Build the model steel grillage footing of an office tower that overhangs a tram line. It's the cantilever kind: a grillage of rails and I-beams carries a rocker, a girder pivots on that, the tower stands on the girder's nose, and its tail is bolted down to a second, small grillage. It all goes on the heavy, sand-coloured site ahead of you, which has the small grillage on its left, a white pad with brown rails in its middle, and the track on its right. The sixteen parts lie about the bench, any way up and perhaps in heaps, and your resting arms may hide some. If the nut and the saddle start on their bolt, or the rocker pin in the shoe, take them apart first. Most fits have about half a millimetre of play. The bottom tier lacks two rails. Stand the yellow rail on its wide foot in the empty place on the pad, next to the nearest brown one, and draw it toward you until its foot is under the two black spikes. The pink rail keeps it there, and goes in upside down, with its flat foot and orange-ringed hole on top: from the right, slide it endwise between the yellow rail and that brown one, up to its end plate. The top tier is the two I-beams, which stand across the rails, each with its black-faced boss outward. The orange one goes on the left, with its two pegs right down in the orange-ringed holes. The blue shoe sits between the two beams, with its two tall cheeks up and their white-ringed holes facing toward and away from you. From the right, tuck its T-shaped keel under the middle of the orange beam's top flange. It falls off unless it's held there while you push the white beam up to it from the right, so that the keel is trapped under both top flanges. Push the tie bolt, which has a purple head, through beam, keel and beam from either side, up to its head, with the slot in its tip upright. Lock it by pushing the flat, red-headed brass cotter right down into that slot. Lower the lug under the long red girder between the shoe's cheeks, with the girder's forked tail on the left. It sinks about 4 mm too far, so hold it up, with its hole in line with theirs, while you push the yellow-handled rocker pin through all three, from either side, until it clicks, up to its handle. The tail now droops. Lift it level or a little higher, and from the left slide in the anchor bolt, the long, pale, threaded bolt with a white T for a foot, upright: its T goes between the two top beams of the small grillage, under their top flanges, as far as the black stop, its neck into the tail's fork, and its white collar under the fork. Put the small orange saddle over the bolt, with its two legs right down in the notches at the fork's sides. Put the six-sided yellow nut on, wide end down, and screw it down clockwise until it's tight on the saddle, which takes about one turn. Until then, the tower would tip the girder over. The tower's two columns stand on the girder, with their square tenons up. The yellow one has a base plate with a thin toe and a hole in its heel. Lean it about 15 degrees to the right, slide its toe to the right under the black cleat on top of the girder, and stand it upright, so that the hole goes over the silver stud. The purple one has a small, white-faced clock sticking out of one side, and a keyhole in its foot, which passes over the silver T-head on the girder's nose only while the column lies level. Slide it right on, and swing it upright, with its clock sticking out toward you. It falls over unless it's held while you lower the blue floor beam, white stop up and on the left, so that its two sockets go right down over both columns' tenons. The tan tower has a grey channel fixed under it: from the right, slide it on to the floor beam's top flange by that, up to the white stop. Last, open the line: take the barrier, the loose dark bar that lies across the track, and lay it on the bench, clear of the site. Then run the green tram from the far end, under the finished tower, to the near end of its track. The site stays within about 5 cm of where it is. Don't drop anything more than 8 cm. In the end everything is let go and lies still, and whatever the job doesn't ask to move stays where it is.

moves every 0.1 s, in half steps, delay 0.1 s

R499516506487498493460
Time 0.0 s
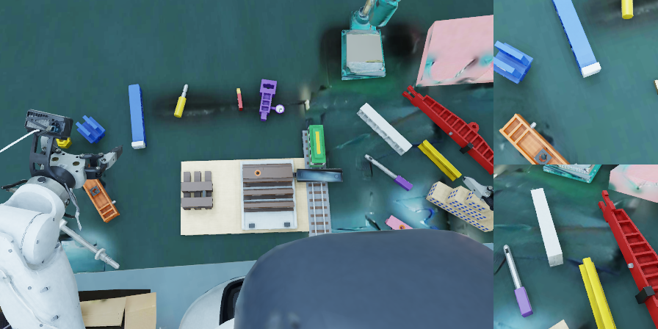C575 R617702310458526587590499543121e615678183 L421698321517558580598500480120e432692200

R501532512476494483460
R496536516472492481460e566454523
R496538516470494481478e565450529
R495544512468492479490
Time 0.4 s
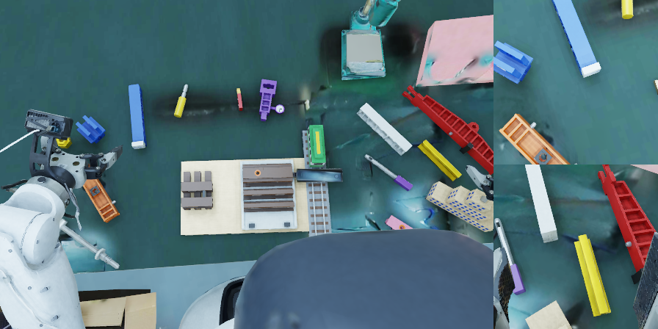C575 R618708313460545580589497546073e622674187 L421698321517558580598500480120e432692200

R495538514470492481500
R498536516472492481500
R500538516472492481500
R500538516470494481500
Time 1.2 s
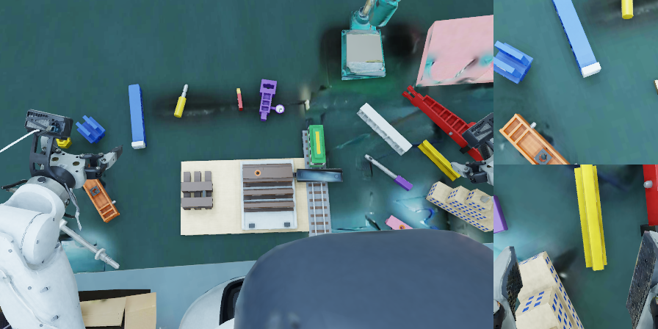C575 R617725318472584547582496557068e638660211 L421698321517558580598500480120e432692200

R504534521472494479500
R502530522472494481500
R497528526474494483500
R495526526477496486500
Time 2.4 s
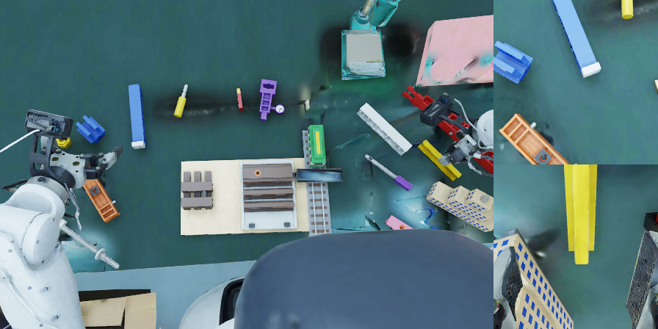C575 R619741324498600503576499565068e627666244 L421698321517558580598500480120e432692200

R497510508492498495500e495480530
R506502505
R506498503
R502500500
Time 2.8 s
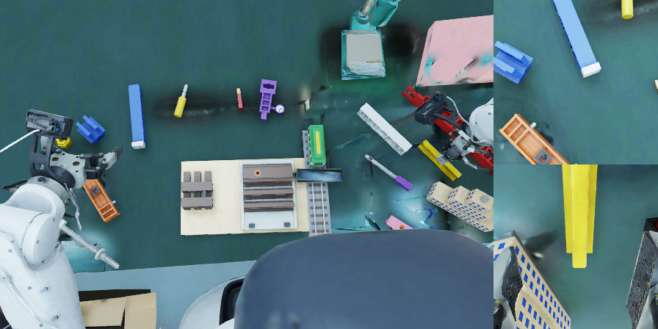C575 R619742325500600500575500566068e626664248 L421698321517558580598500480120e432692200

hold
hold
R500522502500500500473
R500542504500502500473
R498534500498500500484
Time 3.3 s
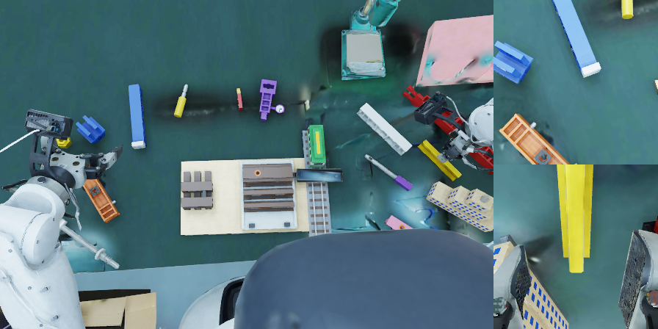C575 R619745325500600501576500565050e625665249 L421698321517558580598500480120e432692200

R498528498
R500528500e497494510
R498528498e499492510
R506520499
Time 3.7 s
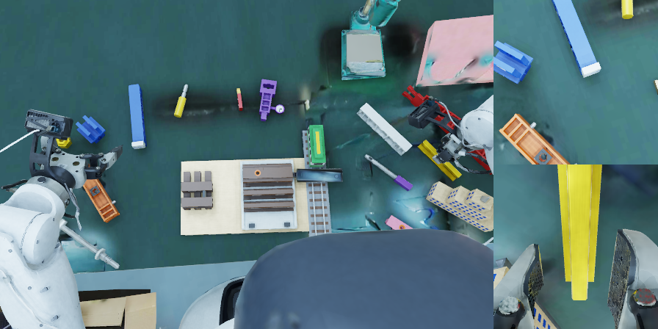C575 R618751325499600500575500566041e623666250 L421698321517558580598500480120e432692200

R504512500
R500510500
R498512502
R500516500
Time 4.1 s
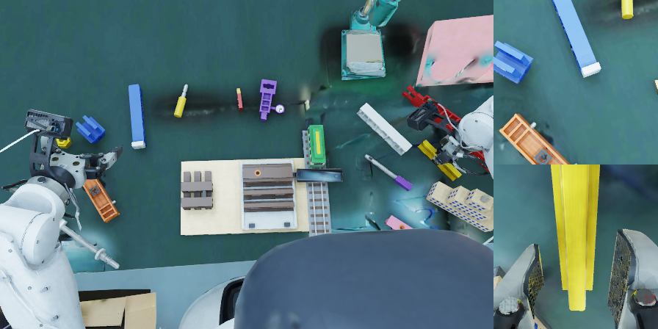C575 R619754325500600500576500565041e623666251 L421698321517558580598500480120e432692200

R500512500
R500510500
R498510500
R498506500
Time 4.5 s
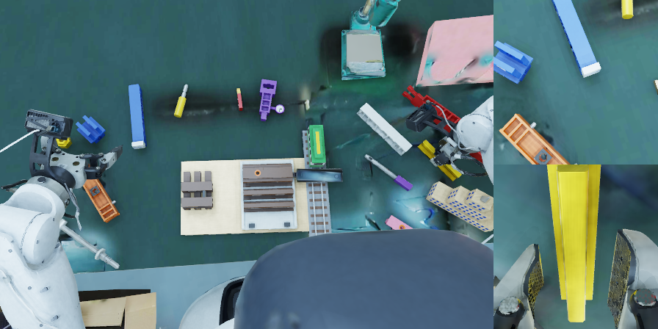C575 R619756325500600500576500565041e622666252 L421698321517558580598500480120e432692200

Re504492504
R500502500500500500460e504492504
R506498501500500498460
R504498500500500498474
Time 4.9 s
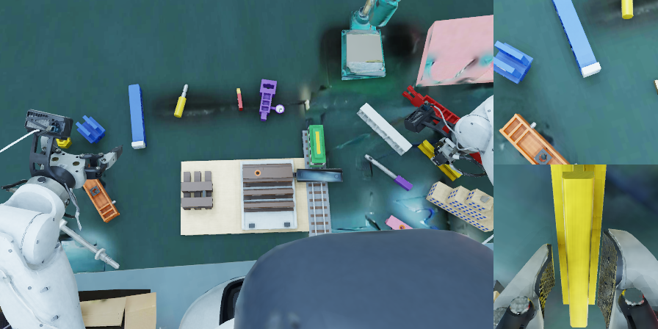C575 R618757325500600500575500566020e622666252 L421698321517558580598500480120e432692200

R502500500500500500488
R500500500500500500488
R500500500500500500488
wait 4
R500480500
R500460500
R480440496502496500490
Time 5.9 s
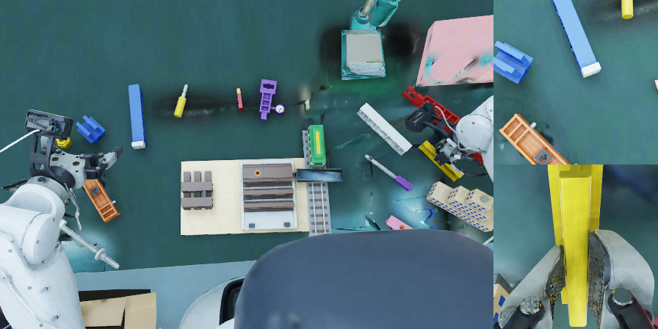C575 R618755325500600499575500566014e623665252 L421698321517558580598500480120e432692200

R459430492502492500490
R441456484502486500490
R434482481502484500490
R430496475500482500490
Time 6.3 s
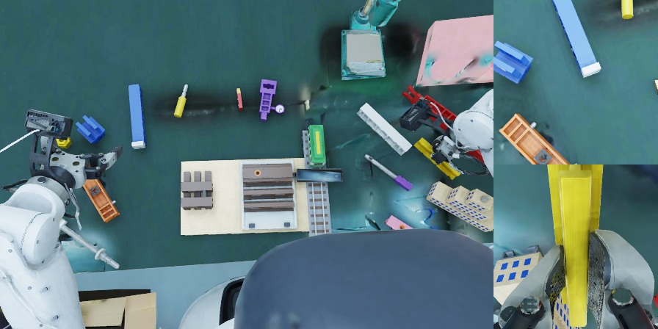C575 R608744322500600500570499571014e628662249 L421698321517558580598500480120e432692200

R457498483500488500490e506486503
R459498484500490500490e505484507
R450494483500486498490
R428496476500482500490
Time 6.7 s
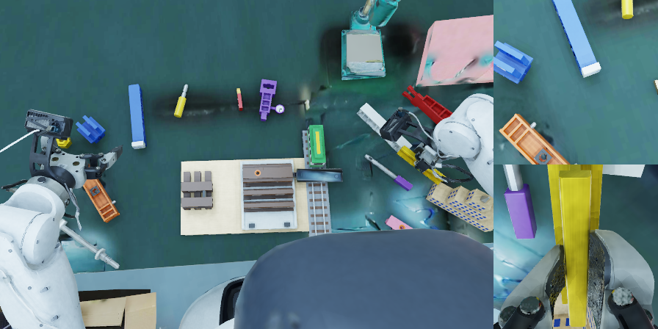C575 R599744318500600500565500576014e628661248 L421698321517558580598500480120e432692200

R453498485500490500490
R456500483500490500490
R444500480500486498490e495494512
R426500474500482500490e490496517
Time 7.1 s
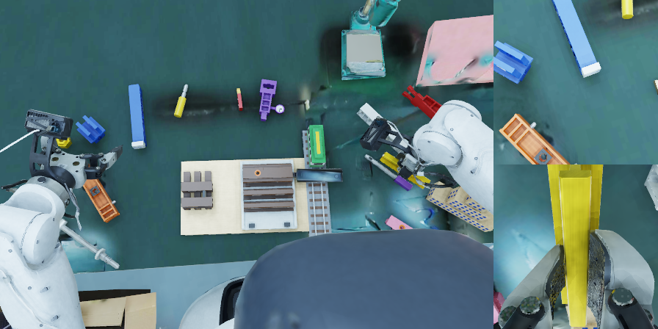C575 R589744314501600500558499582014e627662249 L421698321517558580598500480120e432692200

R455496487500488500490
R455496487500488500490
R442496482502486500490
R424496476502484502490
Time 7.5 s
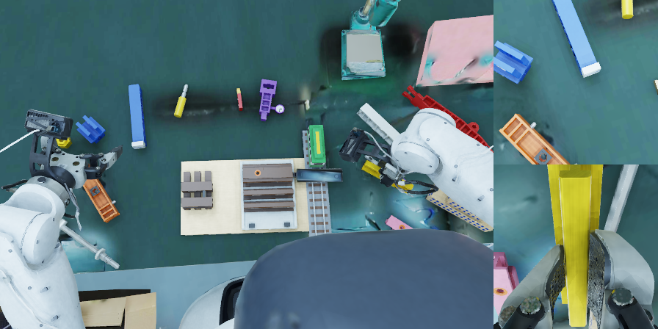C575 R576743310501600501549499587014e625662252 L421698321517558580598500480120e432692200

R456498483500490500490e492490519
R455500485500488500490e490486523
R447496486502486498490
R428496478500482500490
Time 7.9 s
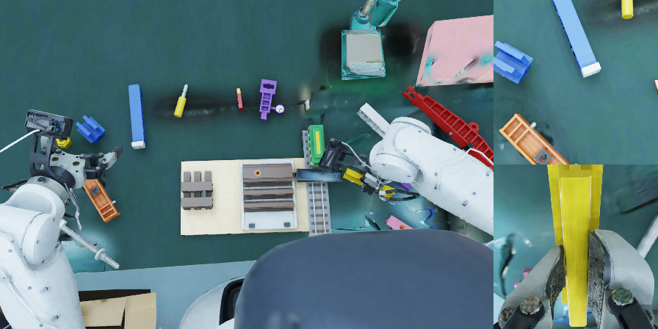C575 R565743306501600501541499591014e622662256 L421698321517558580598500480120e432692200

R453496485500488500490
R453496487502490500490
R444496482500488500490e477490530
R426496474500482502490e468488539
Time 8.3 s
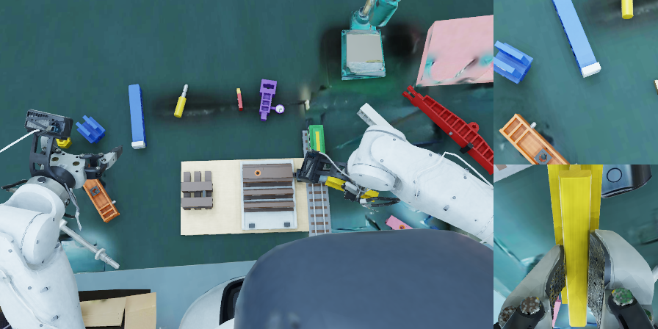C575 R556743303501600501534499594014e618663259 L421698321517558580598500480120e432692200

R459496490502488500490
R455496487502488500490
R442498482502486500490
R426496476500484500490e456492538
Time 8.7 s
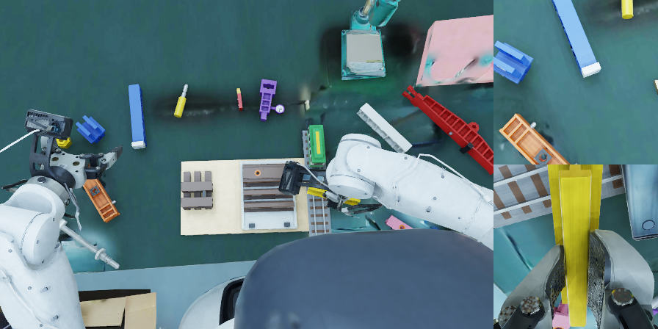C575 R543743299500600501524499597014e612662265 L421698321517558580598500480120e432692200

R455498485500490500490e470478535
R459496492502488500490
R445496484502486498490
R428496478500484500490
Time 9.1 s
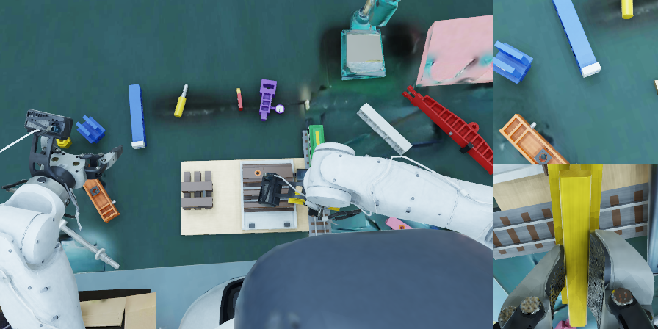C575 R534742295500600501516499599014e606661270 L421698321517558580598500480120e432692200

R455498487500490500490e465480528
R459500488500490500490e463474530
R451498489502486498490
R441498484502486500490
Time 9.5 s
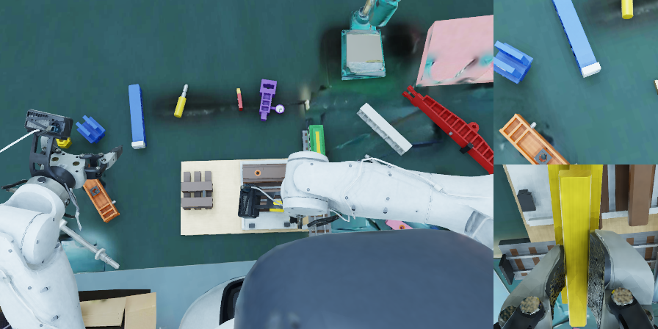C575 R523742291500600501508499600014e597659275 L421698321517558580598500480120e432692200

R455500487502490500490
R471512491500492498490e464480520
R479520492e468476519
R486518503502496498490
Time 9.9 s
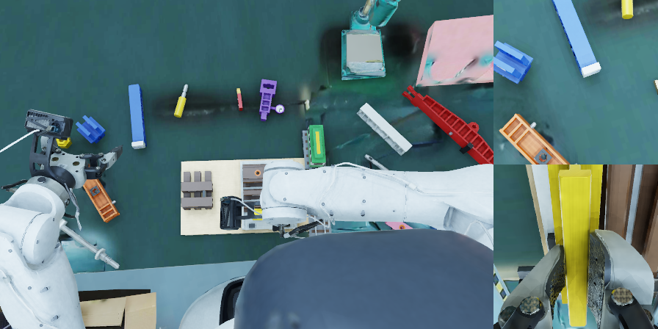C575 R514744288500600501500499600014e589658278 L421698321517558580598500480120e432692200

R488514501
R490512497
R490512495500496500490e483484510
R490512497e481480512
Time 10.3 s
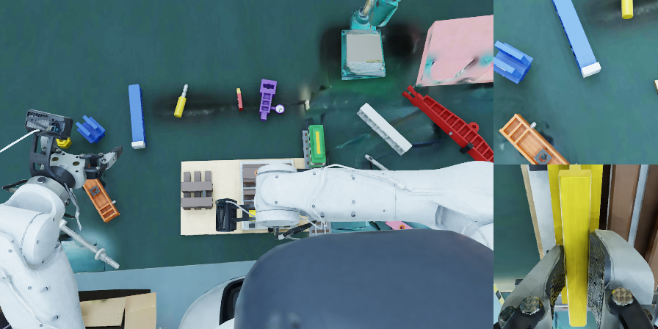C575 R512747287500600501499499600014e585658279 L421698321517558580598500480120e432692200

R491510505
R492510501
R494506499
hold
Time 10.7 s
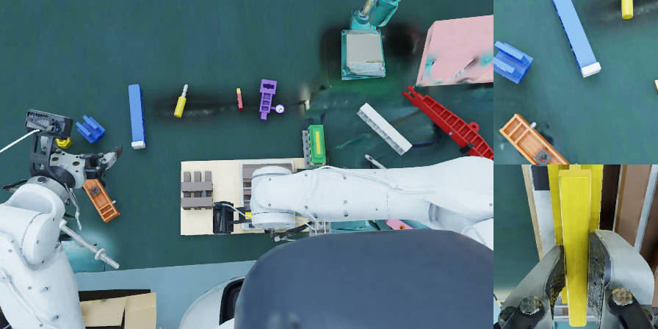C575 R511749287500600501498499600014e583656280 L421698321517558580598500480120e432692200

hold
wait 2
R494502501502498504508
R490506503501500508500
R496508500
